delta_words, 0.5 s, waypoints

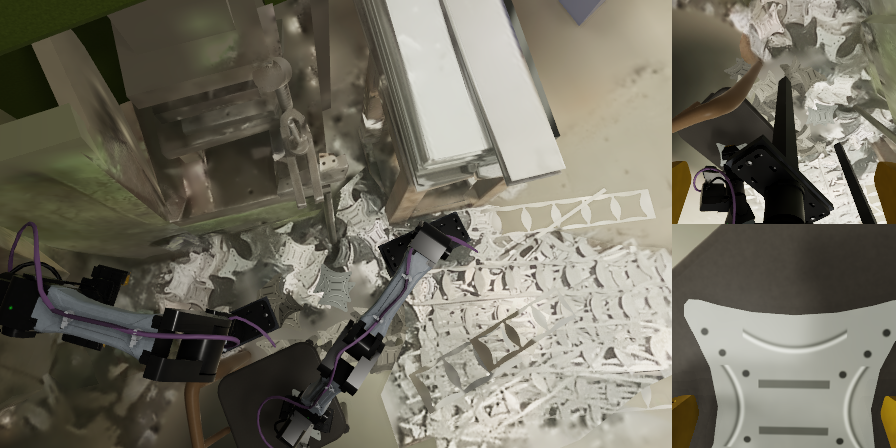R -85 1364 -280, -7 94 -32, -97 1 25, 92. L -437 879 20, 1 100 -1, 25 0 97, 93. Camera 1759, 0 98 21, 100 0 0

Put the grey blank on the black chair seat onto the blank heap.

R left 1 down 13 away 3 tipaway 1 cw 1 open 1 L right 0
